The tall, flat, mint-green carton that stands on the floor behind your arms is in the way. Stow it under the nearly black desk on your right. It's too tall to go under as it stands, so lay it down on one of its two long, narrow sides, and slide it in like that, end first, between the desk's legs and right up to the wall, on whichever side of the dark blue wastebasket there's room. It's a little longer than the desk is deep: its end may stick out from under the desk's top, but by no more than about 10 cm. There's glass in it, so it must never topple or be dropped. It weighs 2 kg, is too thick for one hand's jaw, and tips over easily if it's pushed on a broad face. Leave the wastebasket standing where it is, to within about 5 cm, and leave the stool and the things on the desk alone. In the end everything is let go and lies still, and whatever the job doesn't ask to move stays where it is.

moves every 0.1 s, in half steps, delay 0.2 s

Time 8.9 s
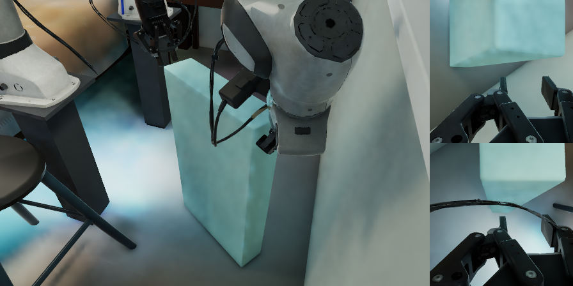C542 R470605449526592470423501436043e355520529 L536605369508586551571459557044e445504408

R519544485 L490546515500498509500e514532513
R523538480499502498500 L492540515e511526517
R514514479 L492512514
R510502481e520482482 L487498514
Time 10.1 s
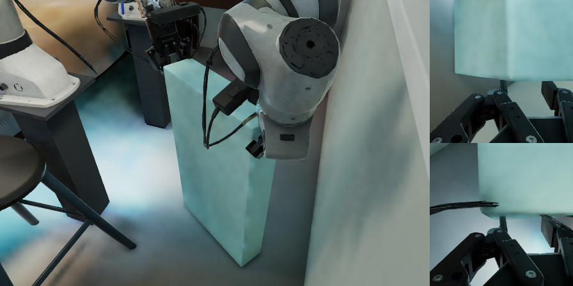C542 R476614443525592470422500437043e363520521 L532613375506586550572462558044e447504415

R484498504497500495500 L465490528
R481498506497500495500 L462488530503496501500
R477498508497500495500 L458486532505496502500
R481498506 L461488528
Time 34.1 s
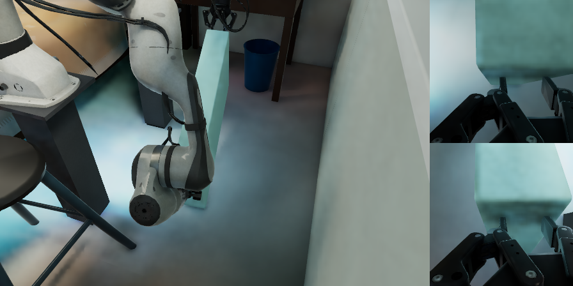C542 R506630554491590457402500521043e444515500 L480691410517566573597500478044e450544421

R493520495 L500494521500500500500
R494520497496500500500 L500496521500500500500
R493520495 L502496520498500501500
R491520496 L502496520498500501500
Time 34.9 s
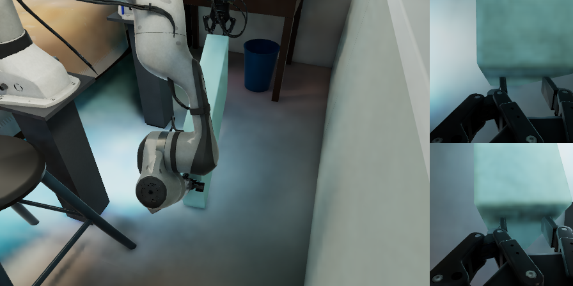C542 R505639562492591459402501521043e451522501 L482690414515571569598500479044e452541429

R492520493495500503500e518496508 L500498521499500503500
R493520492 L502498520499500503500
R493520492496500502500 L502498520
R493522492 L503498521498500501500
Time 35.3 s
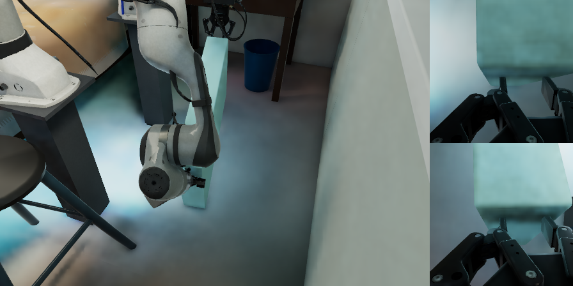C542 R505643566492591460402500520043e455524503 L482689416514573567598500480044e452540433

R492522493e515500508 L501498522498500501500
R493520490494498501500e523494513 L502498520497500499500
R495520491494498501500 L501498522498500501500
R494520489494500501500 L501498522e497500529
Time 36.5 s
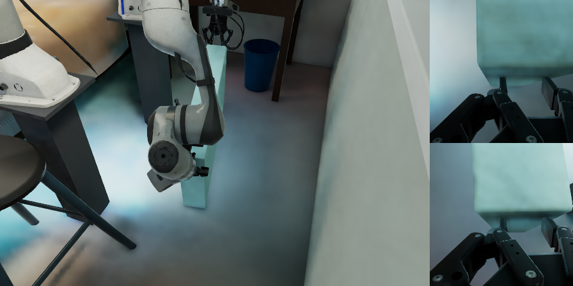C542 R504657577493592462402500518043e468529510 L484687423511579560598500482044e452535446

R499520489 L502500524498502501500e495500528
R498518488495500503500 L502500524
R496520489 L503500526498500501500
R496520489496502502500e518492515 L504500525
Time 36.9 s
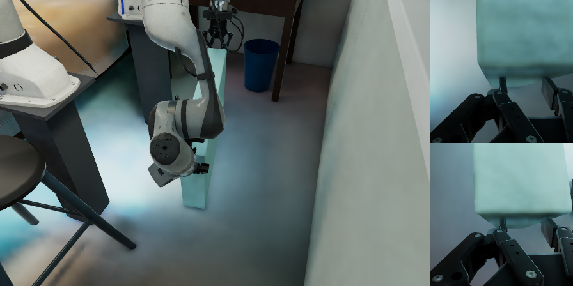C542 R505662580494593463402500518043e472531514 L484687425511582557598500482044e451535450

R498522488e525484521 L503500526498500501500
R499520485 L502500524498502501500
R499518485494500501500 L503500523
R495520487 L504500525500502500500e492502527
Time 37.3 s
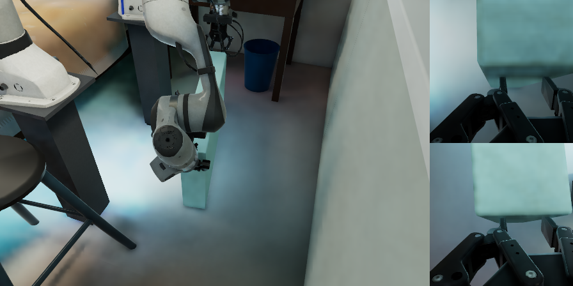C542 R505667583493593465402500518043e476532516 L484687427510583555598500482044e450534453

R495522487e516494516 L504500525500502500500e490504528
R496522484494500501500e525488525 L503500526498500501500
R500520484494500501500 L504500528
R499518482494500501500 L503500526501500502500
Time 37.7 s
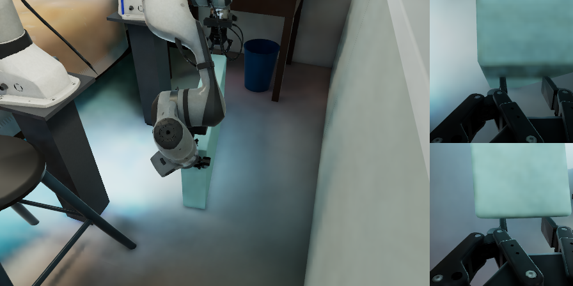C542 R505672586493594466402500518043e479535520 L485686429510585552598499482044e449533458

R495518482495502503500e512496514 L504500525500502500500
R494518481494500501500e517490518 L503500523
R497512479492500502500 L503502523500502500500
R497502474492500502500 L502502520e494506515
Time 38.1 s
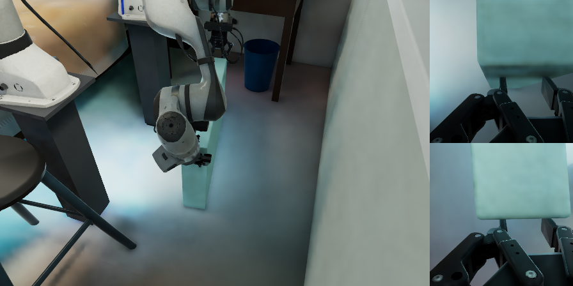C542 R506676588493594466402500518043e482536524 L485686431510586550598500482044e448533461

R498506476 L503502521e494506515
R497512479e512488514 L501502522
R498516480e516488521 L502502524504500503500
R498516480 L502502524
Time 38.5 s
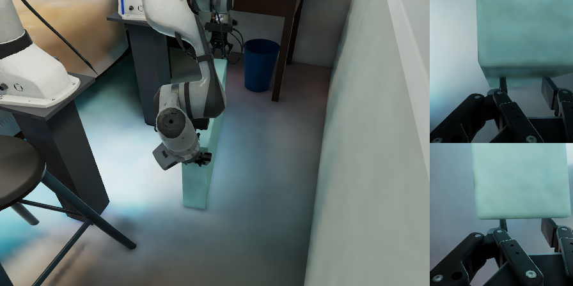C542 R506678589493594465402500518043e485535527 L485686431510587548598499481044e447533463

R497510479 L503500523
R494508481 L502500524
R494506481e506490506 L502500524
R494506481e506488506 L502500524
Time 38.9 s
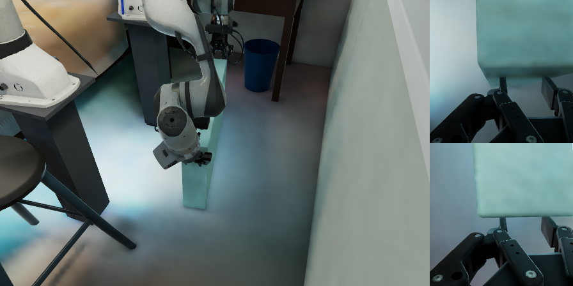C542 R507680589493593465402500518043e488534530 L485686431509588547598499481044e447533464

R494504481 L503500523
R494502481 L503500523
R494502481 L503500523
R494502481 L503500523
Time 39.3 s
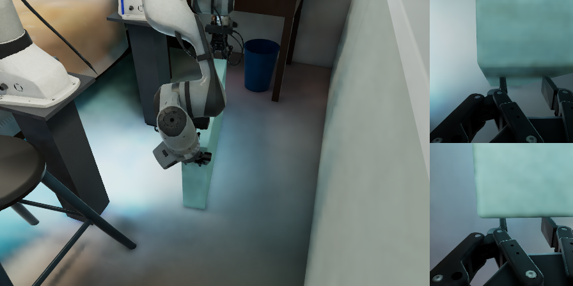C542 R506680589493593465402500518043e489533532 L485686431509588547598500481044e447533464

R495502482 L503500523
R495502482 L503500523
R495502482 L503500523
R495502482 L503500523
R495502482 L503500523
R495502482 L503500523
R495502482 L503500523
R497500490498500501500 L503500523
R498500501500500500500 L503500523
R502492524506500499500 L505498529
R504486545512500498500 L505498529
R504470550513500500500e508474511 L503496530
R500458538509500500500e508462511 L501498527500500500500
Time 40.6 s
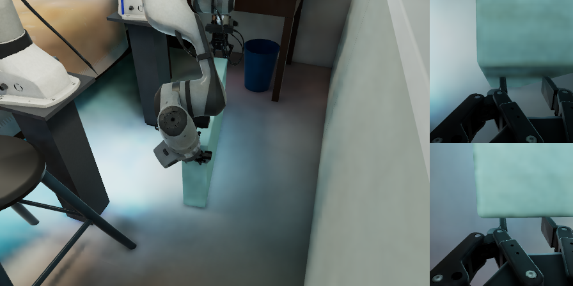C542 R508679593494594468402500517043e489533532 L485686434509587548598500482044e446533465

R500442525505500502500 L502498533
R496434523505502502500 L503498539500502500500
R495432512508502502500 L503500544498502501500e482500535
R494428506508500502500 L504502545e482502537
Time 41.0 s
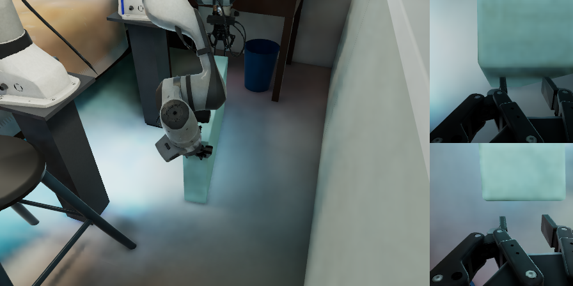C542 R509670601495597474402500517043e489526533 L486685439509587548598500482044e445531468

R492452502 L504502532
R495472498502500504500 L504504532
R497484499503500505500 L506504531500502500500
R502476499504500507500 L506502545
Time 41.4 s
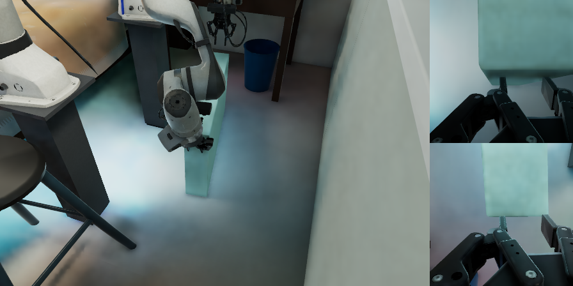C542 R510659603494598479402498518043e486518529 L486685447508588546598500482044e442530474

R502472495504500507500 L507502558497500499500
R500474496503500505500 L506502553e474506539
R498476496503500505500 L504504545e474510537
R498476496504500507500 L504504545
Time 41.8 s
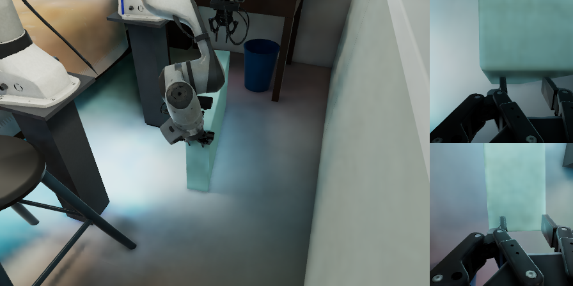C542 R511655602491598481402495518043e485516527 L487685453509589545598500481044e440529477

R498474496504502507500 L505504547
R500476496503502505500 L508502548
R498478496503500505500 L507502546
R498480496503500505500 L507502546e479506525
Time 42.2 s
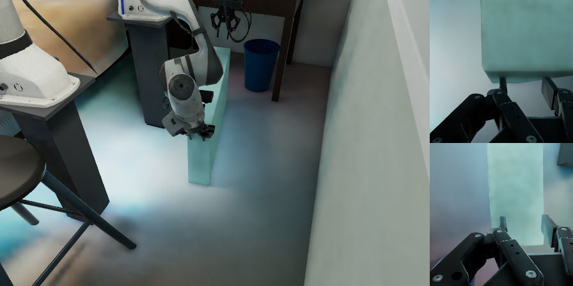C542 R512650602488598484402491518043e482514525 L488685463509589544598500481044e435530484

R498480496503500505500 L508502548500502500500e476510527
R497482495 L509502550
R495482496503500505500 L509504550
R496484497 L510504547
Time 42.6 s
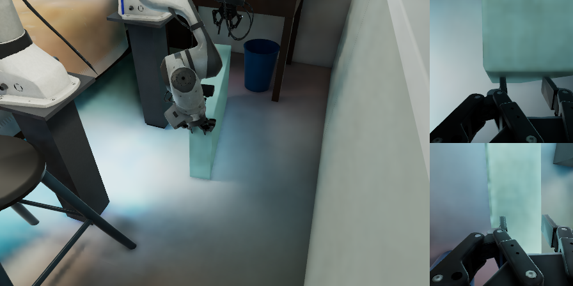C542 R514646602485598486402488518043e480512524 L488684471509590544598500481044e432530488

R496484497 L509504545
R496488497502500504500 L508502548e479510520
R495488498 L507502551e476514522
R497488495502500504500 L508502548
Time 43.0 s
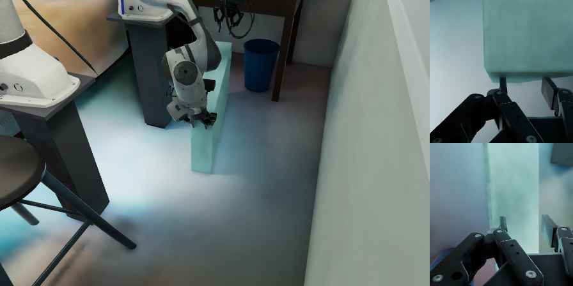C542 R514644601484598488403486518043e479511522 L489685479509590544598500481044e429530491

R495490496 L510504547
R495490498500500504500 L511502546
R493492499 L510504547
R495492498 L508504548e481514515
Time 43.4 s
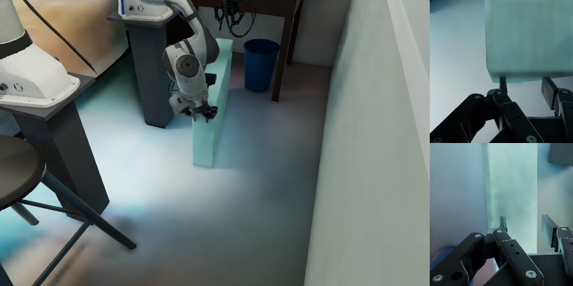C542 R515642601482598489403485518043e478510522 L490684488509590543598499481044e424531495

R494494497 L508504548503502501500e479516516
R494496497 L510504547
R494496497 L510504547
R493498499 L511502546
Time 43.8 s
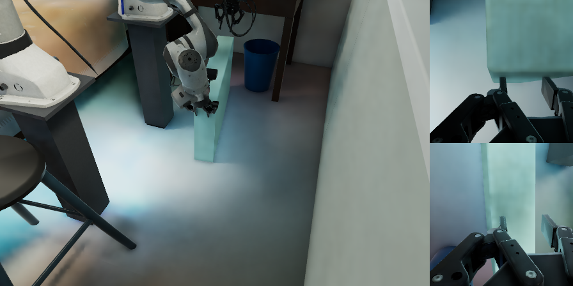C542 R515641601481598489403484518043e478509522 L491684497509589544598500480044e421532497

R493498499 L511504546
R493498499 L510504547
R496498497 L510504547
L510504547
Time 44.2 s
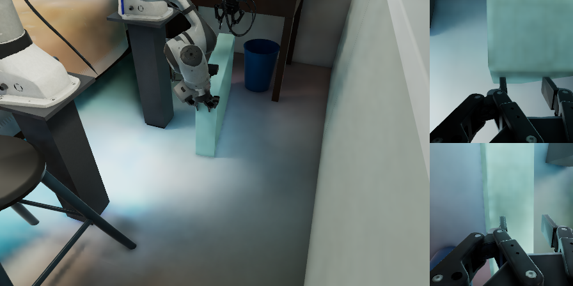C542 R515640601481598489403483518043e478509521 L492684506509589544598500480044e419533499

L509504545502502499500e488518507
L510504547e488520507
L510504547504502500500
L512504548
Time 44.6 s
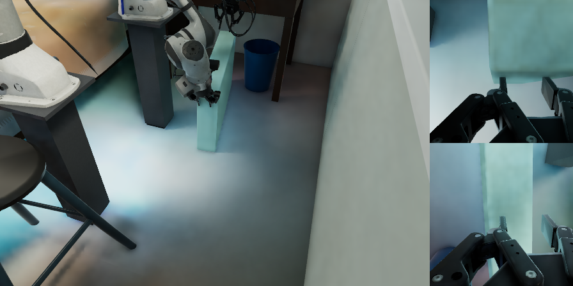C542 R514640601481598489403483518043e478509521 L493684514509589544598500479044e417535500

L513504545
L511504546504500498500
L510504547
L508504548504502500500
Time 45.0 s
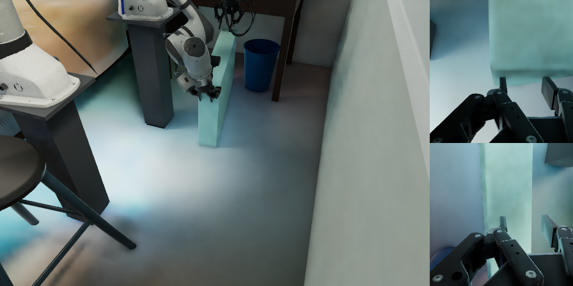C542 R514640601481598489403483518043e478509521 L494684523510588546598500479044e415537501

L509504545
L510502547504500498500
L510504547
L508504548504502500500
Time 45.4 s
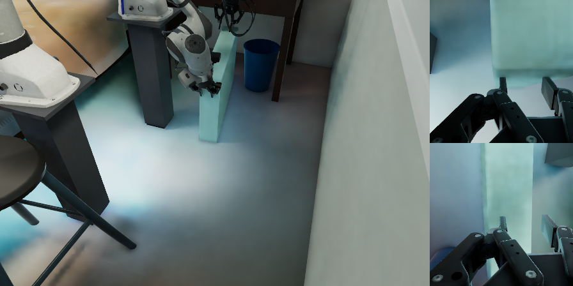C542 R514640601481598489403483518043e478509521 L495684531510587548598500478044e414539502

L507504546
L511502544e495524498
L511504546504502498500
L507504530
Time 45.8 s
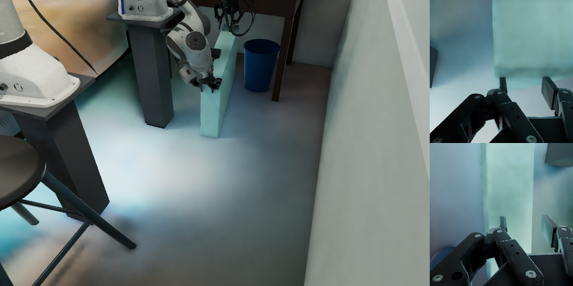C542 R514640601481598489403483518043e478509521 L496684541511586549597500478044e413542502

L507504526
L510502522
L510502531
L510502522
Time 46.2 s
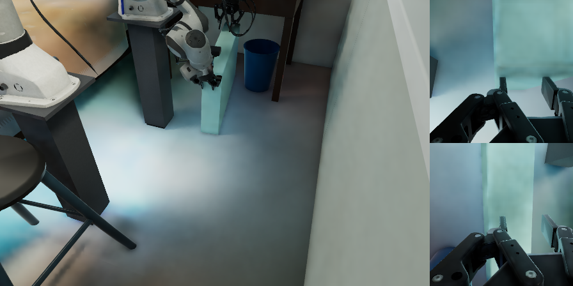C542 R514640601481598489403483518043e478509521 L496684547512586550597500477044e411544502

L508502514
L507502512
L507502517502500499500
L507502521
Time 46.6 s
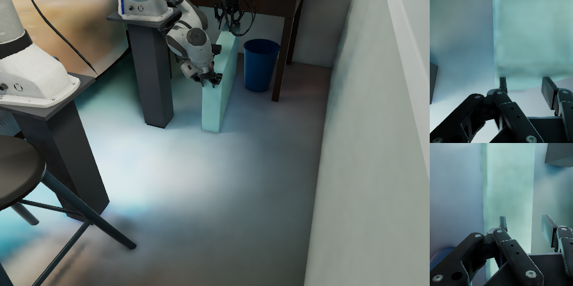C542 R514640601481598489403483518043e478509521 L497684551512586550597500477044e411546502

L508502519
L507502517
L506502511
L505502504
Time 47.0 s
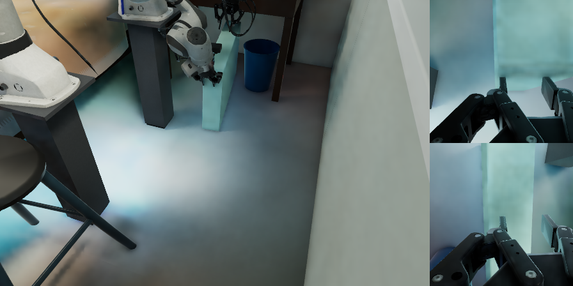C542 R514640601481598489403483518043e478509521 L497684554512585550597500477044e411547502

L505502502
L505502502
L505502502
L505502502
L505502502
L504502500
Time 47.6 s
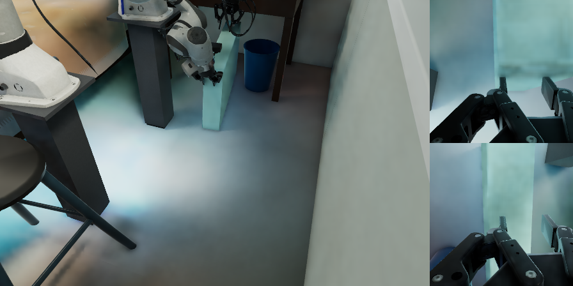C542 R514640601481598489403483518043e478509521 L497684555512585551597500477044e411548502

L504502500
L504502500
L504502500
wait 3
R500500500501500502491 L500496488
R500500500501500502491 L501492477
R500500500500498500494 L498476442
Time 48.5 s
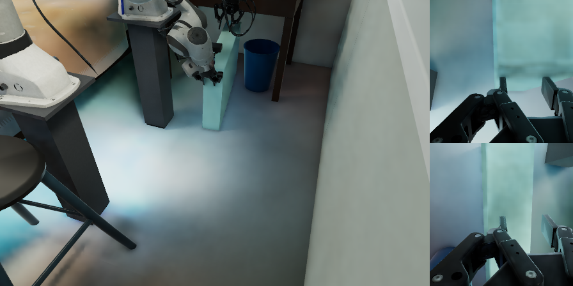C542 R514640601481598489403483518043e478509521 L498684555512585551597500477044e411548501

L493466413
L486448378501500502540
L485438360501500502540
L480432347500500500540
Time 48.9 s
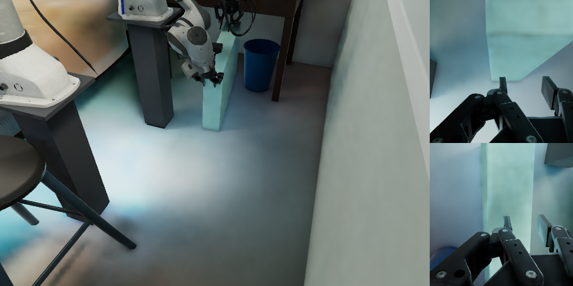C542 R514640601480597489403482517034e478509522 L498679543513585551597500477045e412538503

L480432349499500498533
L472432353499500498524
L472432356499500498516
L469430355499500498507e504430482
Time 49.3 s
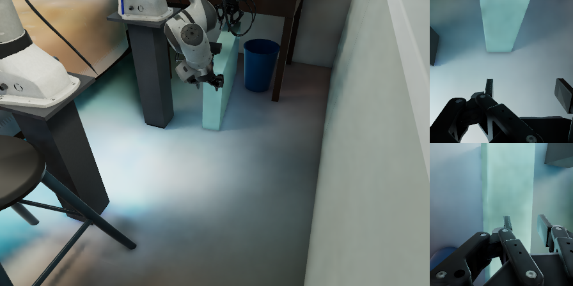C542 R514640601481597489403483517034e478509521 L496665514513585551597499477076e415520501

L467428356496500497500e505434479
L464428358
L463426361497500499500
L463426361499500498500
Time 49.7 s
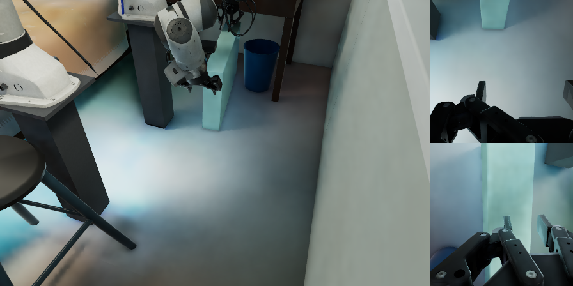C542 R514640601481597489403483517034e478509521 L492651484516586549597496476087e417507497

L460426360499500498500
R498502496503502501500 L456426365497500499500
R497504490 L457424366497500499500
R492508477505502502500 L455422367499500498500
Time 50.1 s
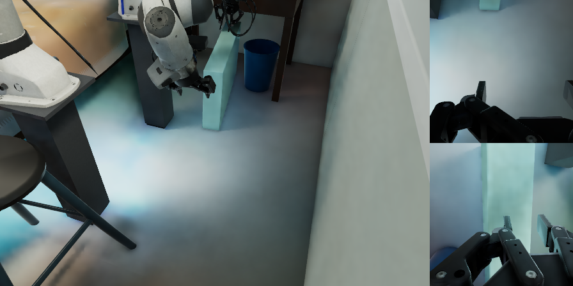C542 R514640601481598489403483517034e477509521 L486636455518586548597494476087e420495490

R487510468508502502500 L454424366499500498500
R481514453513506502500 L452424367
R478518443515506503500 L453424371499500498500e517454436
R474524428518506504500 L451422372e516456432
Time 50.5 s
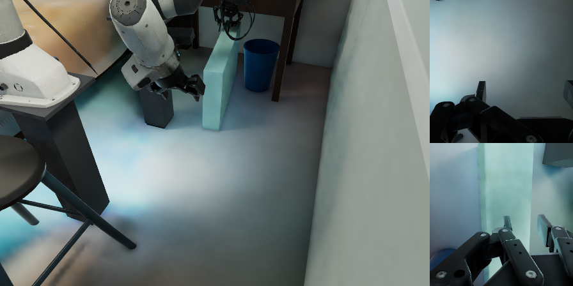C542 R512642595479598494404480518034e472510517 L479620427520587546597491476087e424487480

R474526419521508505500 L451422372499500498500
R474530410523508504500 L453428380499500498500
R471532404523508505500 L458434389
R473536401522508506500 L460442406500500500500
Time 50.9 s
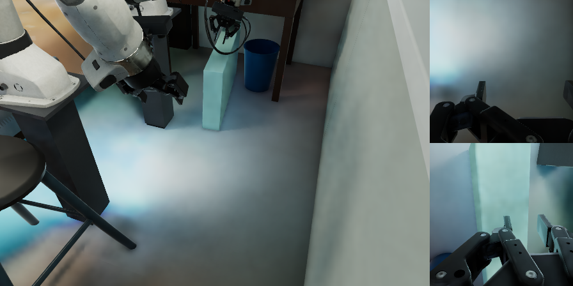C542 R507646579476597508405475521034e457512506 L471603399522587544596488476087e428480466

R479540398522508506500 L463446411
R482550405520506507500 L468456429501500497500
R484558413521506509500 L473464437
R492574443519506506500 L477472453
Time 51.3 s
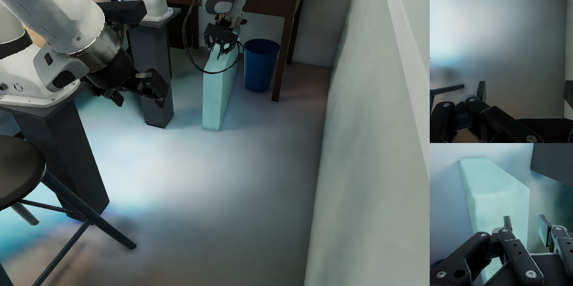C542 R501654558474593524408468522034e439517499 L465590378523588543596487475087e431477455

R498586467517506502500 L480478463
R499586503513504500500 L485488481
R504578516511504499500e530554509 L488494491
R508554523e544528510 L489500501
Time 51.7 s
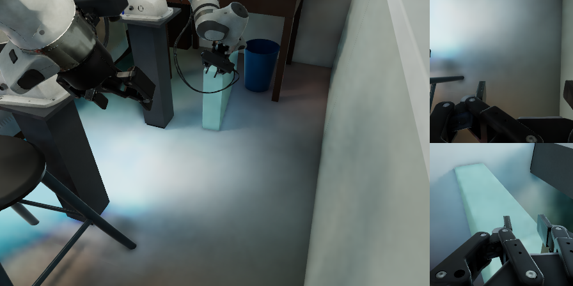C542 R499669548472589537410463522034e434529497 L462584367524587542596486476087e432476448

R509540520 L490502503
R508522514 L491502505
R502518508 L491504505
R500510500e516496505 L491504505
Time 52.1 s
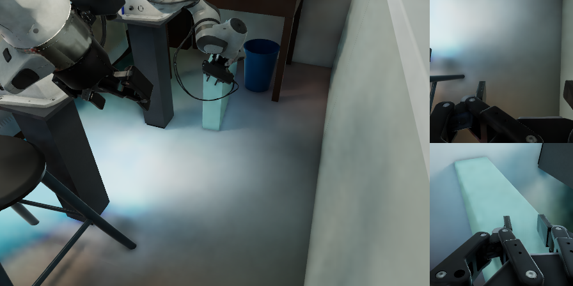C542 R500679552473587540410462521034e440537498 L462583366523587542596486476087e432476447

R502504499e518490504 L491504505
L495502503
hold
hold
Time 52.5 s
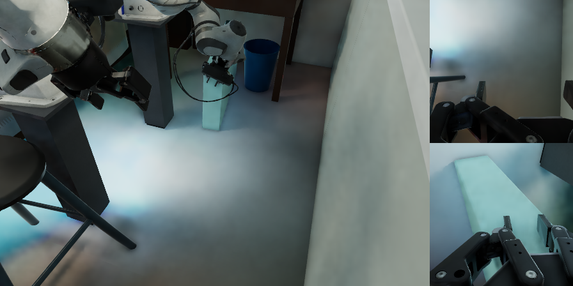C542 R500681553474587541410463521034e441538499 L461584367523587543596486475087e432476447

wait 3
R501502506
R503500514
R504500520
R503500521e524492507
R504498528e526488506
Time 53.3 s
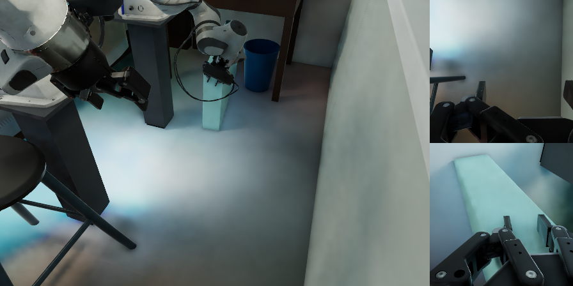C542 R500681554473587541410463521034e443537499 L461584367523587543596486475087e432476447

R506494536
R507492542
R504492541
R503494539
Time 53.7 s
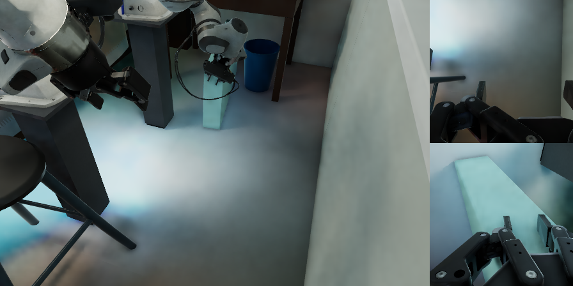C542 R501681557473588539410462521034e447535500 L461584367524587543596486475087e432476446

R504496541
R505498543e525498509
R507498542e526498511
R505498543
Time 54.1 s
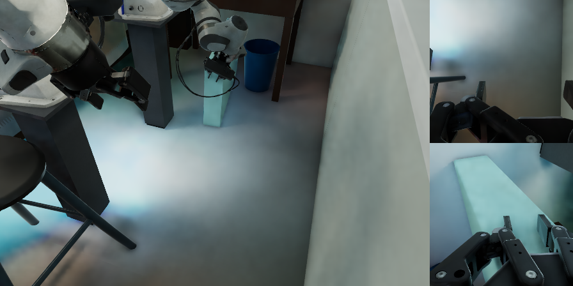C542 R501681562473588540410462521034e449535501 L461584367523587543596486475087e432476446

R504496541
R504496541
R504498541
R505498543
